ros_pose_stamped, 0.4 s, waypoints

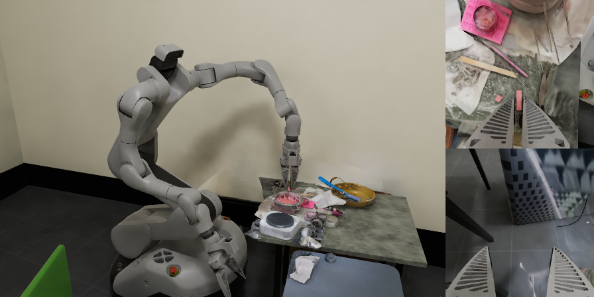R 429 -217 -214, 51 1 -86, 1 -100 -1, 119. L 455 308 15, 0 1 -100, -92 -40 0, 14. Base. Camera 981 -1369 842, -44 83 -34, 88 47 0
right_pose: {position: {x: 0.4295, y: -0.2166, z: -0.2139}, orientation: {x: -0.965, y: -0.005, z: -0.263, w: 0.005}}
right_gripper: {position: 0.1189}
left_pose: {position: {x: 0.4548, y: 0.3081, z: 0.0149}, orientation: {x: -0.837, y: 0.548, z: 0.003, w: 0.002}}
left_gripper: {position: 0.0143}
base: {forward: 0.0000, left: 0.0000, turn_left: 0.000}

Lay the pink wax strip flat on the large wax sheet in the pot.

right_pose: {position: {x: 0.4294, y: -0.2166, z: -0.2139}, orientation: {x: -0.965, y: -0.005, z: -0.263, w: 0.005}}
left_pose: {position: {x: 0.4551, y: 0.3069, z: 0.0158}, orientation: {x: -0.837, y: 0.547, z: 0.002, w: 0.000}}
left_gripper: {position: 0.0000}
base: {forward: -0.0001, left: 0.0000, turn_left: -0.001}
